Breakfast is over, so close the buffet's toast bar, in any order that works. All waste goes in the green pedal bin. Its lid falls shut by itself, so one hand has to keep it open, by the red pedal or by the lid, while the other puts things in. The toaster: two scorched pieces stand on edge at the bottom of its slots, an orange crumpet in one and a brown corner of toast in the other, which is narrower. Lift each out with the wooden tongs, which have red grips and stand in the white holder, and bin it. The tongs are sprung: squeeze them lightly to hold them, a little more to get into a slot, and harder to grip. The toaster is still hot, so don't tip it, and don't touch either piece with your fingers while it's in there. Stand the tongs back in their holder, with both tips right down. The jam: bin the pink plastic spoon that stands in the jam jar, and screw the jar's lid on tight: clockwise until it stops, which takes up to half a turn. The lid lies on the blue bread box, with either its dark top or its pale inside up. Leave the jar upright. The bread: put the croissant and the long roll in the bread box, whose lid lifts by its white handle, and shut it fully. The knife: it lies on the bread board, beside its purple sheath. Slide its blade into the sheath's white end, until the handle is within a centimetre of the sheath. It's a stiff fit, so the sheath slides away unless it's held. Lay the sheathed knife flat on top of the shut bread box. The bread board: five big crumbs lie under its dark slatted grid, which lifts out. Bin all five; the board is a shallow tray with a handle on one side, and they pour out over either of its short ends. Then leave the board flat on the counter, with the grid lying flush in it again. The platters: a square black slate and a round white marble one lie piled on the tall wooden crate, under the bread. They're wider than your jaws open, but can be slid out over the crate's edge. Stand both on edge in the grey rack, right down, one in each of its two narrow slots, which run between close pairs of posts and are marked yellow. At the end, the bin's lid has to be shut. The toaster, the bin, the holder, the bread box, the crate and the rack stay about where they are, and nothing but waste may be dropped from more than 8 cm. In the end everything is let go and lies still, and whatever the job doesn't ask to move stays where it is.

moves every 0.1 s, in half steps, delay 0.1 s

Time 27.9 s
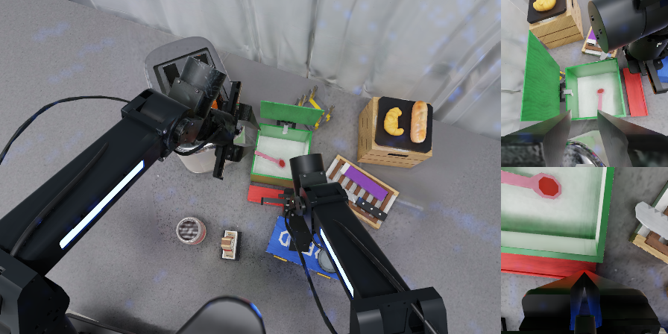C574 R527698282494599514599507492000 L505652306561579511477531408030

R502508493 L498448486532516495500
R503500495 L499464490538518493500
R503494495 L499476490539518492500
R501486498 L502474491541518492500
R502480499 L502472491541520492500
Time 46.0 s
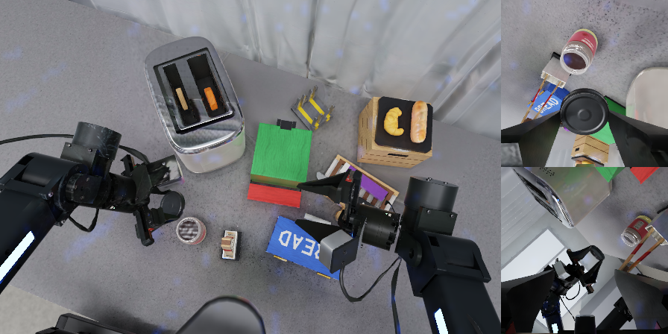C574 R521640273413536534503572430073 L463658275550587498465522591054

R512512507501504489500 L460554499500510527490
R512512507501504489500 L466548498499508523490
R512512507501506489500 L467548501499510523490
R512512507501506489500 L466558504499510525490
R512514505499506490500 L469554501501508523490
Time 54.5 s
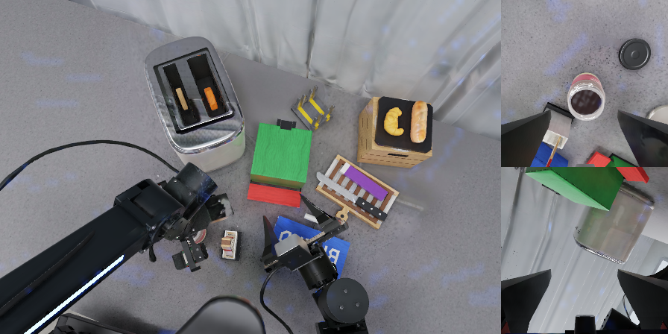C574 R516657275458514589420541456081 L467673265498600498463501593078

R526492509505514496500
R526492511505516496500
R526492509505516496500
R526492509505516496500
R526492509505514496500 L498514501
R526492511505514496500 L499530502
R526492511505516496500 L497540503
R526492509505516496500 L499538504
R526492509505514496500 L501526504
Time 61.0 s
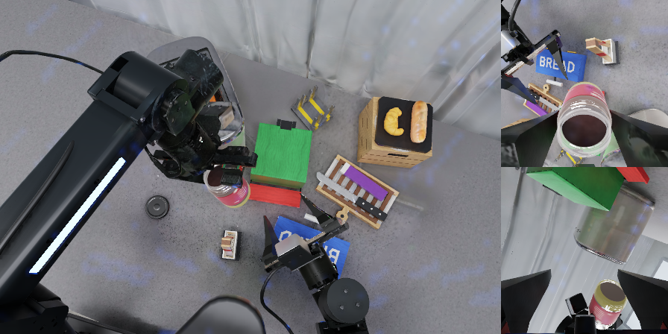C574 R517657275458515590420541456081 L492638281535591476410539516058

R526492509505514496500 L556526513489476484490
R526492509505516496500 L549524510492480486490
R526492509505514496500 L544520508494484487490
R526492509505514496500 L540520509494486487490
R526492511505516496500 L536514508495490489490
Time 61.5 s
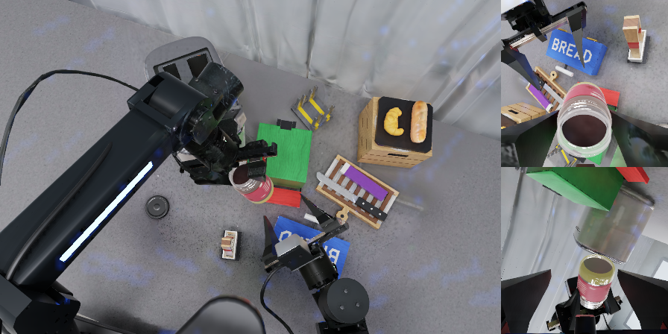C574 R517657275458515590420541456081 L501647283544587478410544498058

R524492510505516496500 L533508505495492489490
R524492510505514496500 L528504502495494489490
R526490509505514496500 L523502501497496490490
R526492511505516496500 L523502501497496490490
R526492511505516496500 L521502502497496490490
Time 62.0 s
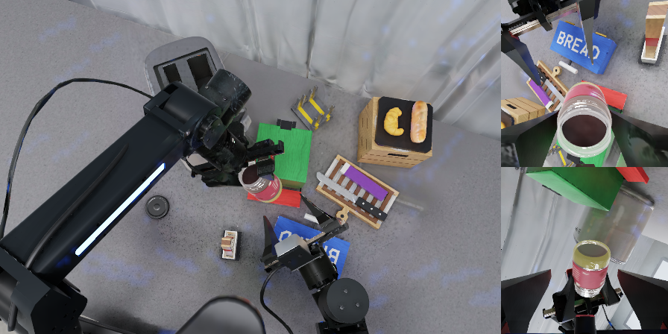C574 R516657275458515589420541456081 L505652284547586479412546491058

R526492511505516496500 L521502502497496490490
R526492509505514496500 L521498502497498490490
R526492509505514496500 L519494501497500490490
R521492508504512499500 L516490497498502492490
R519494507504512499500 L514488498500502492490
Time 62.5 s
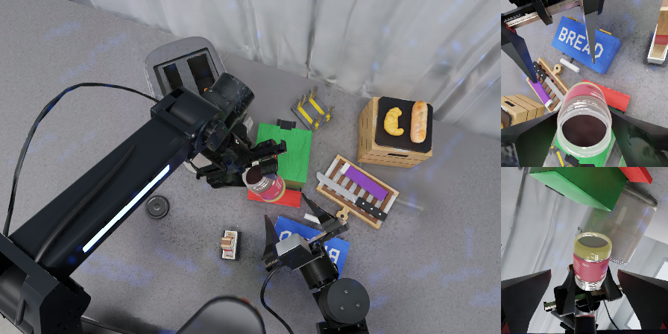C574 R517657275459514590420542457081 L507654285548585479412547488058

R519494507504512499500 L512488498500502492490
R519494507504512499500 L512486498500500492490
R519494507503510497500 L512486498498500492490
R518496505503510497500 L512486498500502492490
R518496505501510498500 L512484498500502492490
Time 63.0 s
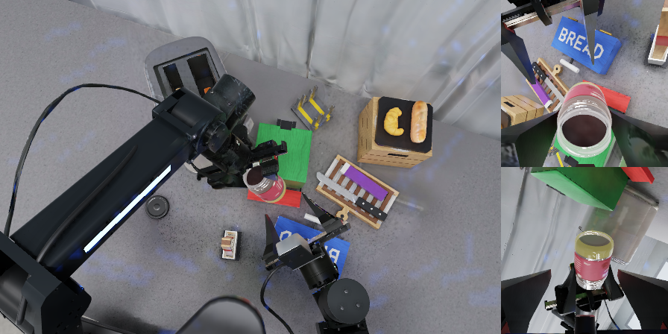C574 R517657275460514590420542458081 L507655285548585479412547488058

R519494507504512499500 L512484498500502492490
R519494507504512499500 L512484498500502492490
R519494507504510499500 L512484498500502492490
R518494505501510498500 L513484500500502492490
R518496505501510498500 L511486501500502494490
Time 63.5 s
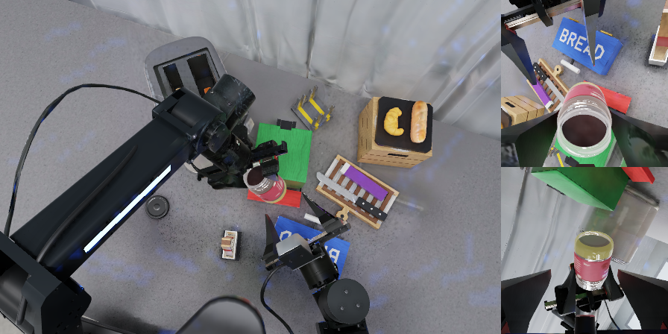C574 R517657275460514590420542458081 L507654285549584479413547487058

R519496507502510499500 L506492500
R519496507504510499500 L504496499
R516496506504510499500 L504496499
R516492506504510499500 L504496499
R516494506504510499500 L504496499
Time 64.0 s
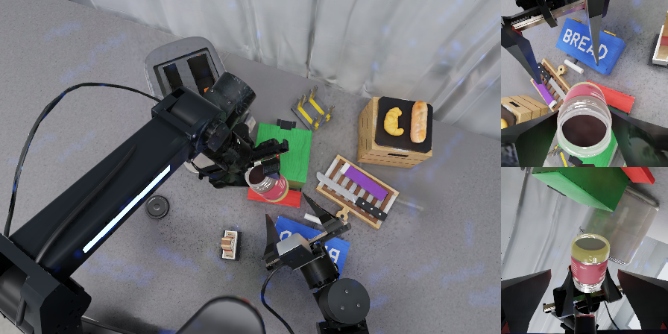C574 R518657275460514591420542458081 L508653285550584479413549488058

R516494506501510498500 L504496499
R516494506501510498500
R516496506501510498500
R516496506504510499500
R516494506504510499500
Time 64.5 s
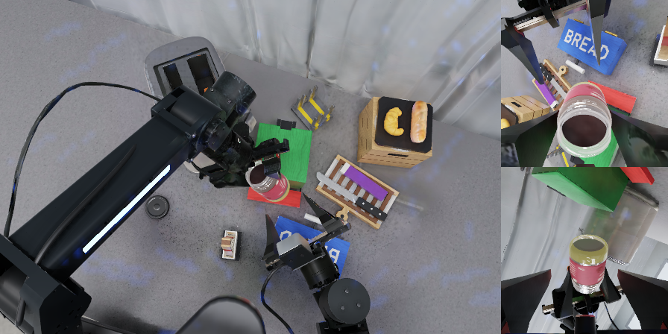C574 R518657275460514590420542458081 L508653285551584479414549488058

R516494506504510499500
R516494506504510499500
R516494506504510499500
R516496506501510498500
R516496506501510498500
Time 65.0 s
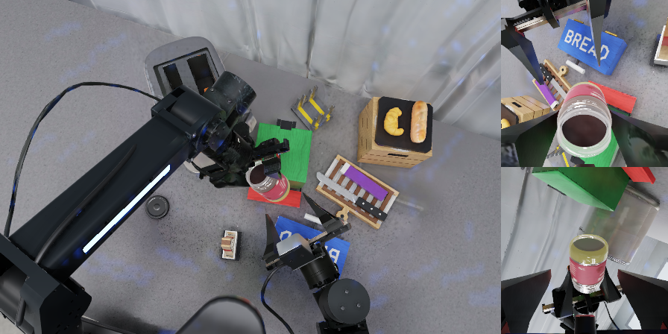C574 R518657275460514591420542458081 L508653285551583479414549488058

R516496506501510498500
R516494506504510499500
R517494508504510499500
R517494508504510499500
R516494506504510499500
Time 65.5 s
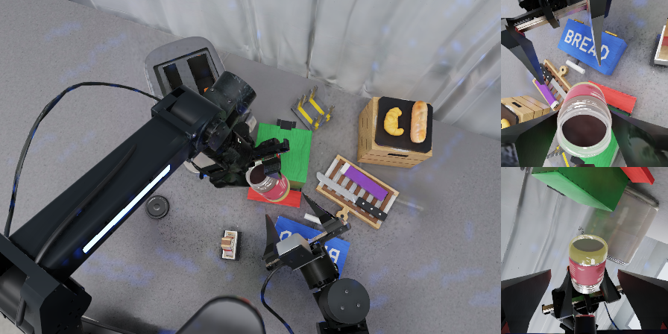C574 R518657275460514590420542458081 L509653285551583479414549488058

R516494506504510499500
R509498522504510501500
R499504538503510503500
R495506545503510503500
R497506545501512504500
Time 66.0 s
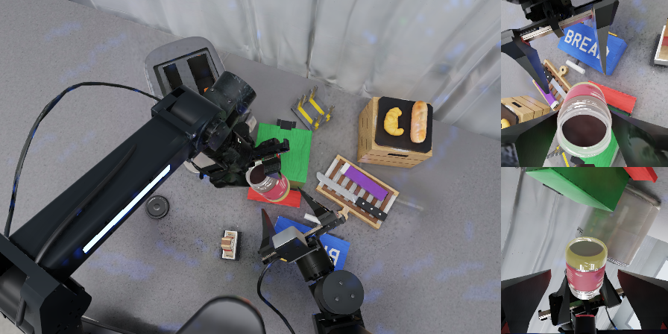C574 R515658279459513590419541457081 L509653285551583479414549488058

R505502532503512503500
R509502529502512501500
R509500529502512499500
R509498529502512499500
R511502522500510500500
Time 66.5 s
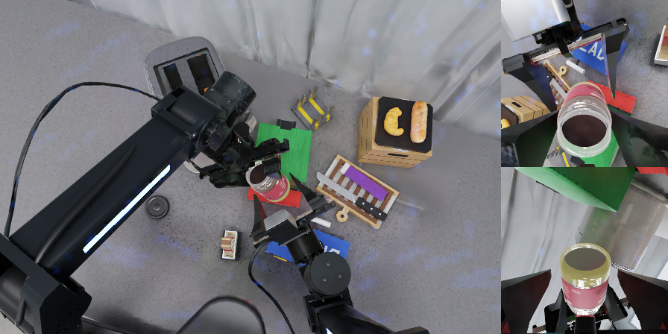C574 R512659286459511590418540458081 L509653285551583479414549488058

R512502519500510500500
R512500519500510500500
R512500519501512498500
R510502520501512498500
R511502517501510498500
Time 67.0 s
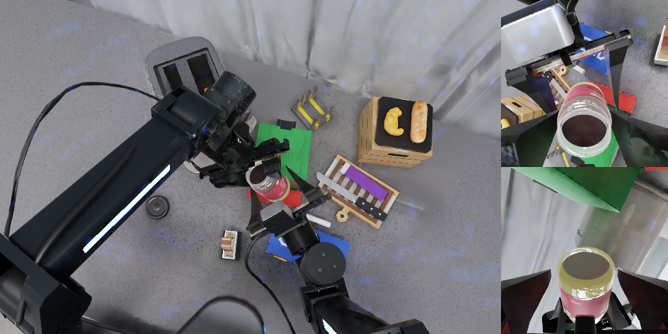C574 R510659289459511590418539458081 L509653285551583479414549488058

R516500512499510498500
R517498509501510498500
R519498509502512499495
R519494509504512499495
R519496507502510499490
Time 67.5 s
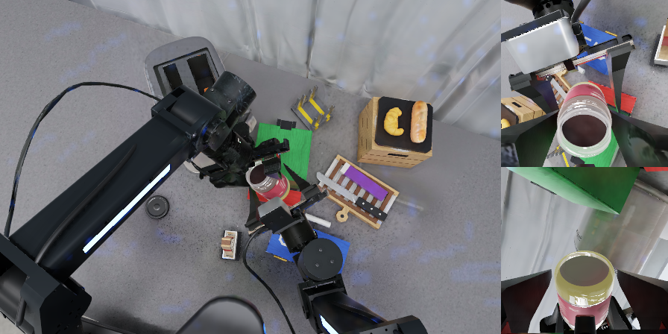C574 R510660290459512590418539458078 L509653285551583479414549488058

R519496507502510499490
R519496507502510499490
R519496507502512499490
R519496507502512499490
R519496507502512499490
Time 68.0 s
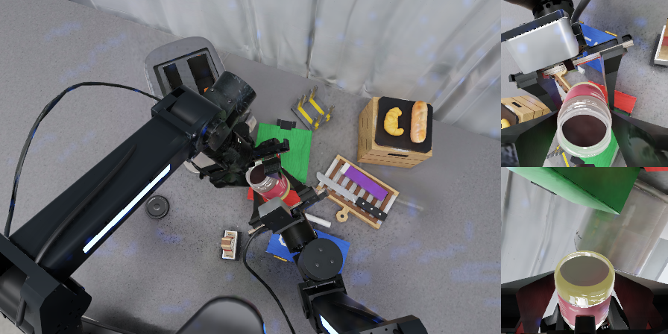C574 R510660290459512590418539458060 L509653285551583479414549488058

R519496507502510499490
R519496507502510499490
R519496507502510499495
R519496507502512499495
R519496507502512499495
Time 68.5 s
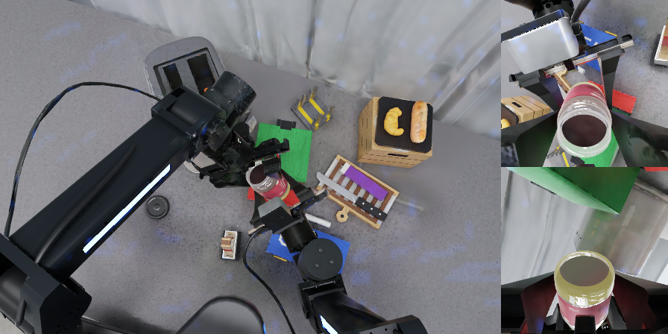C574 R510660290459512590418539458057 L509653285551583479414549488058

R519496507502510499505
R519496507502510499500
R519496507502510499500
R519496507502512499500
R519496507502512499500
R519496507502510499500
R519496507502510499500
R519496507502510499500
R519496507502512499500
R519496507502512499500
R519496507504510499500
R519496507502510499500
R519496507502510499500 L500500500500500500525
R519496507501512498500 L500500500500500500525
R519494507502512499500 L487482504500500500521
R518480511510510499500 L468472512
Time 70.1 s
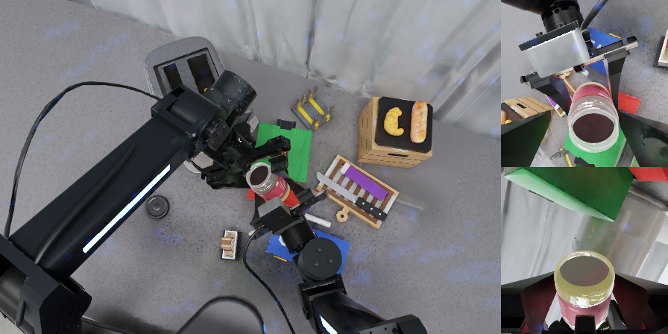C574 R510663289459516590419538456057 L509651284553582477415551488079

R516474512513510500500 L451452517502498506500
R516472512513510500500 L440442516502498508500
R516468512513510500500 L425464501500492515500
R516468512513510500500 L416488490497486520500
R516468512513510500500 L419506489499484523500
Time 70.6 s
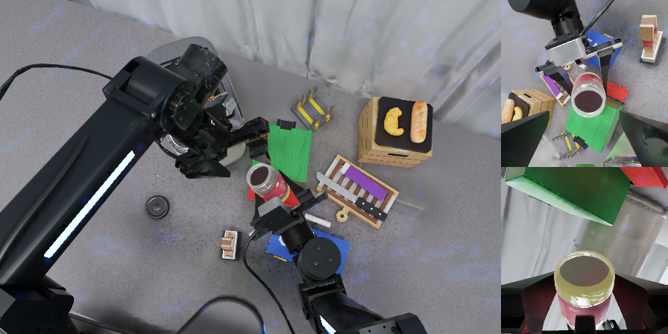C574 R510664289460517590418538456057 L499640287552583480415550486081

R516468512513510500500 L423524487499482523492
R516470512513510500500 L424538483499480525492
R514474511511508501500 L422546484501478525500
R508482506508504500500 L427550486503478524500
R506486505506504500500 L430552488502480522500
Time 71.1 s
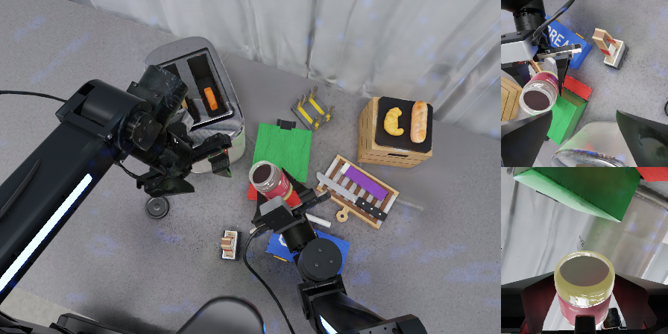C574 R511662290462515591417539460057 L482645282542590485411537473074

R506486507506504500500 L432556489502480522500
R506486505506504500500 L430558490502480522500
R506486505504502501500 L433558491502480522500
R506488505 L433558491503480524500
R506488505 L435560492503480524500
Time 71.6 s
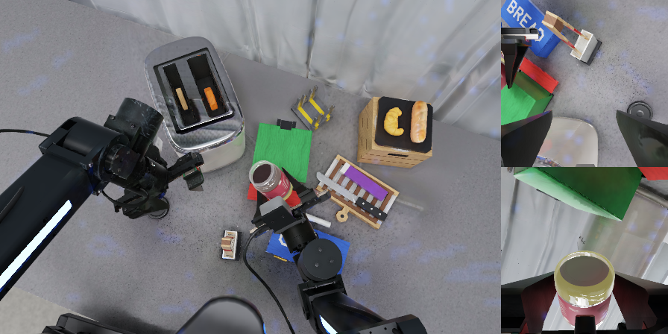C574 R512661290462514592417539460057 L469657277532594490412526460074

R506490505 L434562495503480524500
R506490505 L434564497503478524500
R506490505 L438564502503478524500
R503490503 L441566505503478524500
R503490503 L442568507503478524500
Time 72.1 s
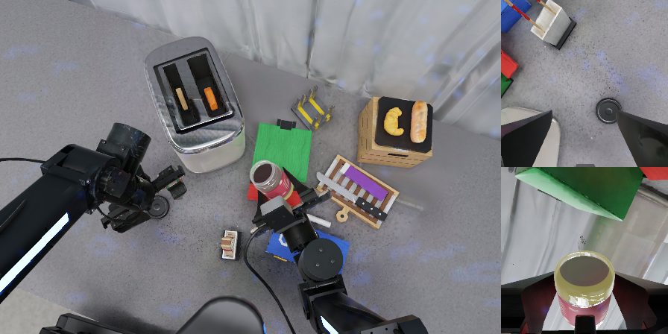C574 R512661290462514592417539460057 L457670275520598494416514448074

R503490503 L448566509501478525500
R503490503 L457558511502480522500
R503490503 L465550510502484520500
R503490503 L469542507501486518500
R503490503 L470534505501488516500
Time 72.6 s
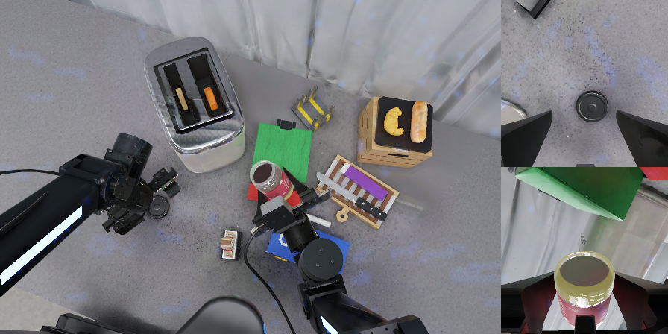C574 R512661290463514592417539460057 L450683277509600496422505437074

R503492503 L475524501500492513500
R503494503 L477520501500494513500
R502496501 L477520499500494513500
L477520499500494513500
L477520499500494513500
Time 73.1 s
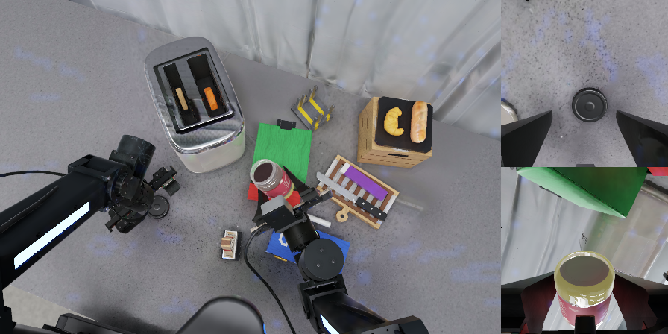C574 R512660291463513592417540461057 L448687279506600497425502434074

L477522499500492513500
L477522499500492513500
L479516498500494513500
L480508497499496511500
L482506495499498511500
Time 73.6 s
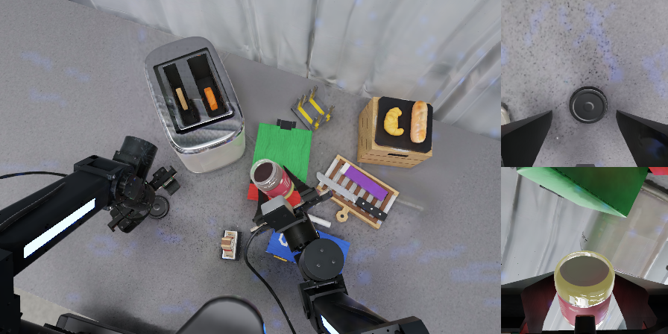C574 R512660291463512592417540461057 L447690279504600497427501432074

L482506495498498509500
L482504495500498508500
L484504494500498508500
L484504494498498509500
L484504494498498509500
L484504496500498508500
L484504496500498508500
L484504494498498509500
L484504494498498509500
L484504494498498509500
L484504496500498508500
L484504496500498508500
L484504494500498508500
L484504494498498509500
L484504494498498509500
L484502494498498509500
L484504496500498508500
L484504496500498508500
L477518494500498513500
L472528492498498515500
L472528492498498515500
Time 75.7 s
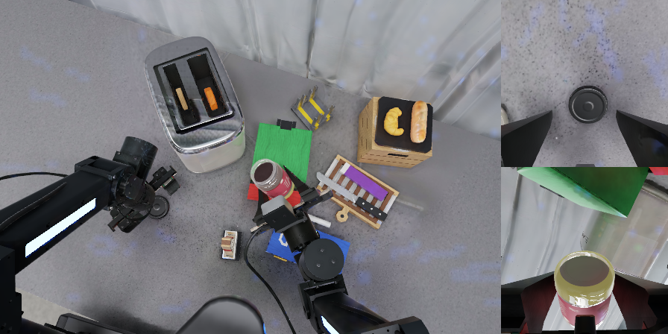C574 R512660291463512592417540461057 L447692279502600498427500432074

L479524494500498513500
L482522495501498510500
L484524494499498511500
L484518494498498509500
L482516495498498509500
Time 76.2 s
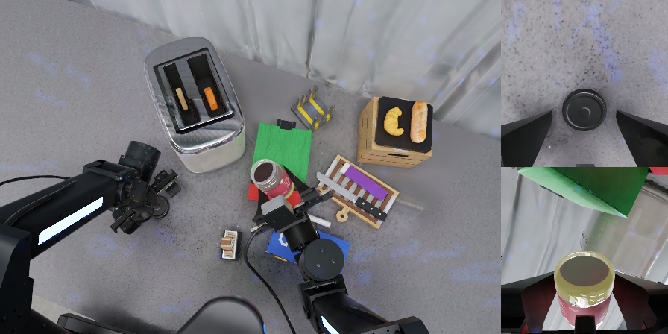C574 R512660291463512592417540461057 L446696279500600497427498432074

L482518495500498508500
L483520492500498508500
L483516492498498509500
L484510494498498509500
L484506494498498509500
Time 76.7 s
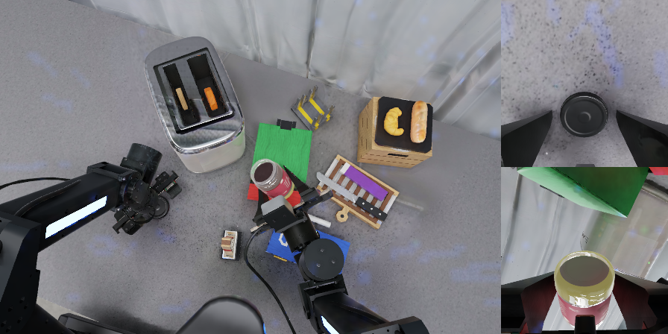C574 R512660291463512592417540461057 L446699279500600497427498431074

L484504494500498508460
L484504494500498508460
L484504494498498509460
L483504492498498509460
L484504494498498509460
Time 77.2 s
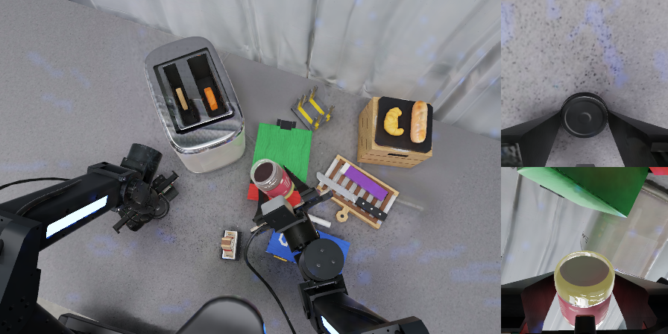C574 R512660291463512592417540461057 L446699279500600498427499431054

L484504494498498509460
L484504494498498509490
L483504492498498509490
L483504492498498509490
L483504492498498509490
L483504492498498509490
L483504492498498509490
L486504494498500507490
L486504494500500506490
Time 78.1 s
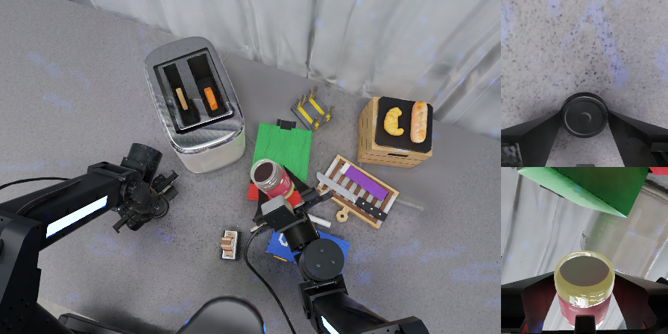C574 R512660291463512592417540461057 L445699280500600498428498431054

L488504493500500506490
L488504493498500507490
L488504493498500507490
L488504493498500507490
L488504493498500507490
L488504493498500507490
L488504493498500507490
L488502493498500507490
L488502495498500507490
L494478495499500502490
L501454498499500498490
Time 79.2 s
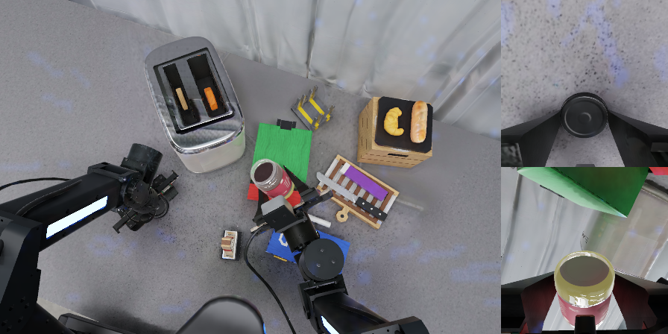C574 R512660291463512592417540461057 L445699279498600498428497431054

L524416495502508485490
L544396493505514474490
L562388486502522466490
L573392485501526462490
L583394492503528460490
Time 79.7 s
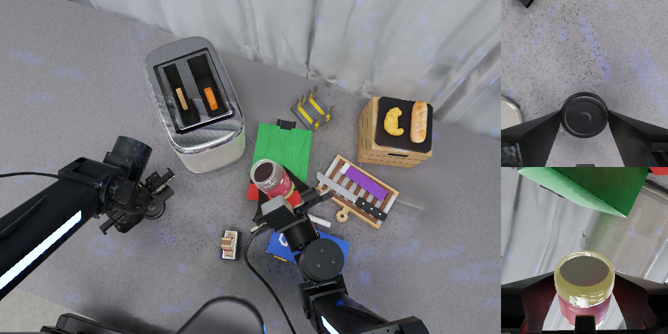C574 R512660291463512592417540461057 L449680277507600499422505437054

L589394498504528459490
L596396507503530462490
L598400513501530462490
L599404516500532466490
L601408518499532469490
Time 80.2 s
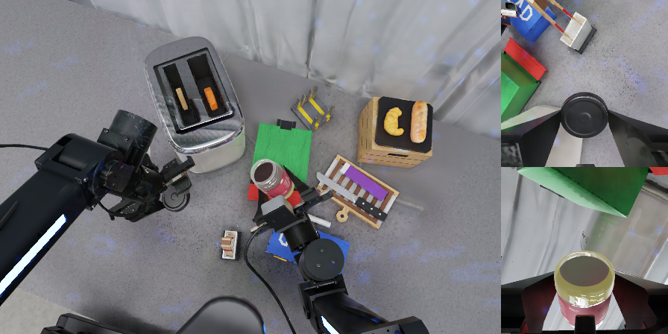C574 R512660291463512592417540461057 L467658279529596496414525455054

L605412523498534471490
L609418522496536472490
L595442518496532474490
L578464510498526478490
L562474506499520482490
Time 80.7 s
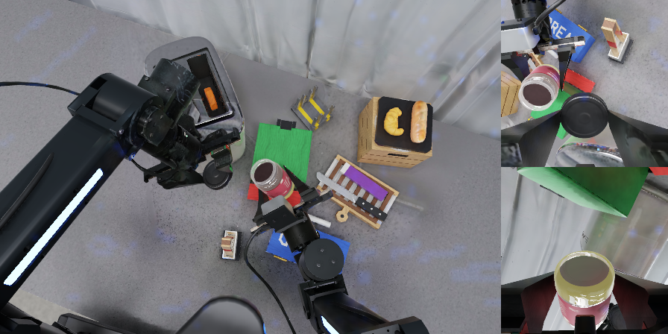C574 R512660291463512592417540461057 L488643286541590486410537475054

L554476507499516482490
L547476505499514482490
L534480500500510485490
L531484499500508485490
L532486501500508485490
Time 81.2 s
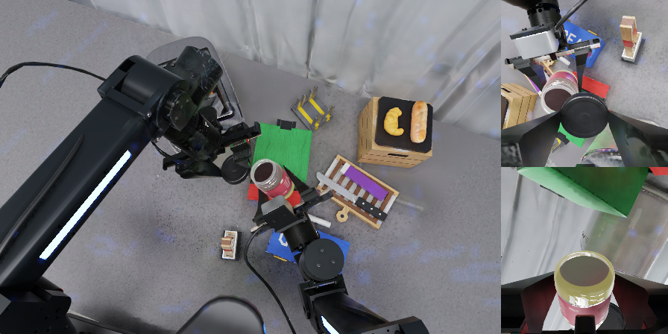C574 R512660291463512592417540461057 L495642287543588481410540483054

L534488502500508485490
L534486502500508485490
L534486500500508485490
L534488500500508485490
L529486500500508485490
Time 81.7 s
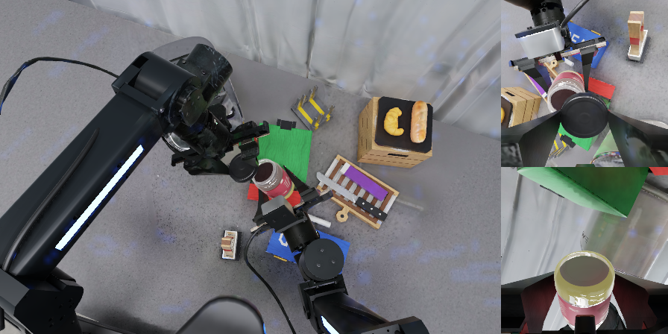C574 R512660291463512592417540461057 L498643288544588480410542486054

L525484499498506486490
L520482498498504488490
L518484497500502487490
L516484497500502487490
L518482499500502487490
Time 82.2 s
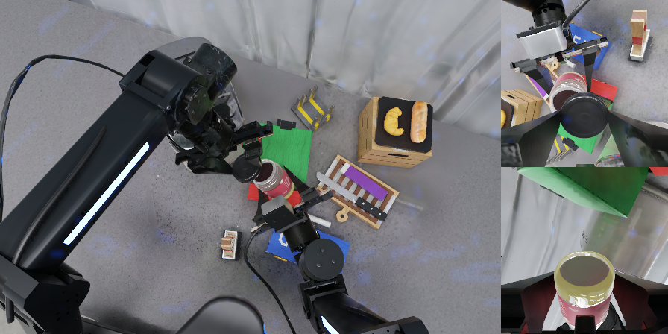C574 R512660291463512592417540461057 L499644288544587478410542487054

L518480499500502487490
L518480499500502487490
L518480499500502487490
L518480499500502487490
L518480499500502487490
L515484500502502491490
L509490502502502493490
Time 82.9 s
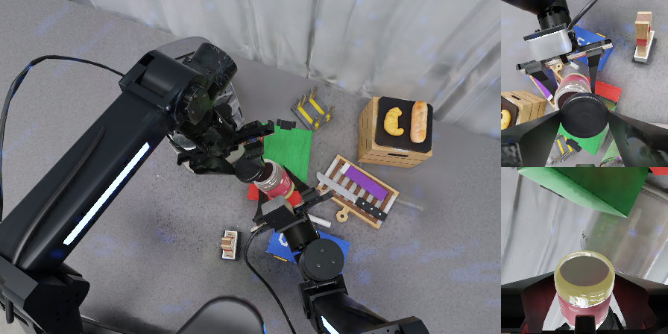C574 R512660291463512592417540461057 L501642288547586478412545487054

L504494501
L502496501
L502496499
hold
hold
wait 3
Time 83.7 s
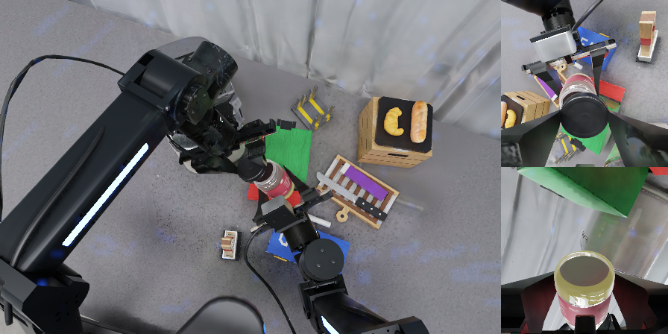C574 R512660291463512592417540461057 L502642288548585478412547488054

hold
hold
L504504501499502498490
L511506501499504498490
L513510500499506496490
L515512500497508497490
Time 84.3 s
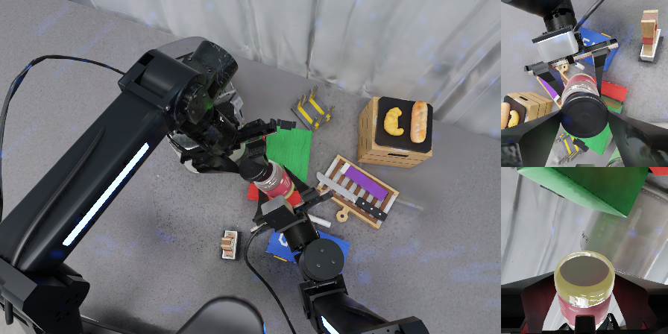C574 R512660291463512592417540461057 L502642288549584477413548489054

L510508499
L506506498
L505508496
L507512496
L509516495
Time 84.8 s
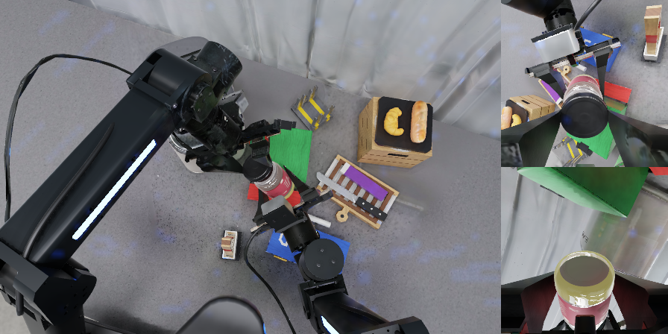C574 R512660291463512592417540461057 L504643288550583475414550491054

L510516497
L510518497
L510520497496500501490
L510522497
L506526498495500504490
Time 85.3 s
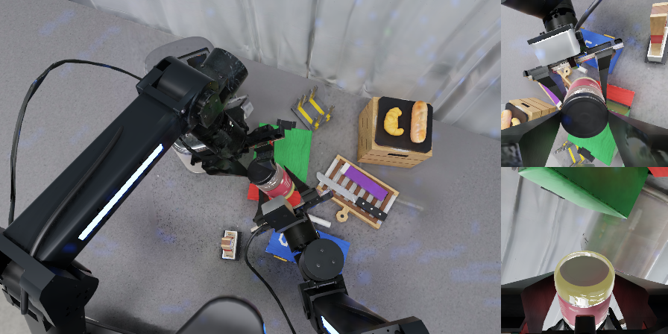C574 R512660291463513592417540461057 L506645287551582474414550492054

L502520501499506502490
R496494501 L500516500504512499490
R494490502 L500514500513524496490
R494490502 L500514500521534494490
R494488502 L498512501528548490490
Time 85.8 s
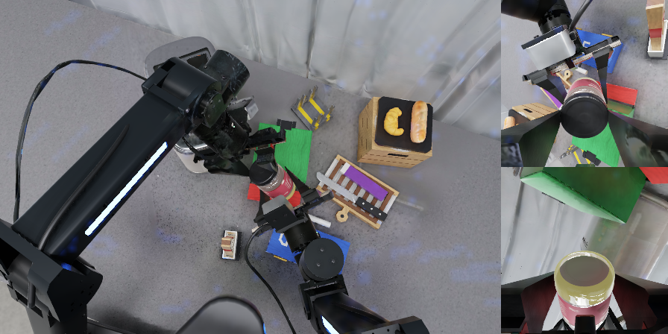C574 R513661291464515592417540461057 L507647287551582473416553502054

R494488502 L498512501536556487490
R494490502 L498512501543568483490
R494492502 L499514502548576479490
R494492502 L500512500552584478490
R494492502 L500512500555588475490
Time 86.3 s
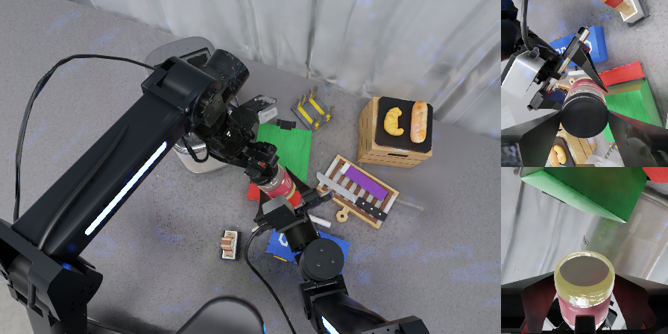C574 R513661291464514592417540462057 L506647288551582473438556555054

R494492500 L502512499555590475490
R496492499 L502510499555590475490
R496492499 L503510497555590475490
R496494501 L503510497553590476490
L501510498553590476490
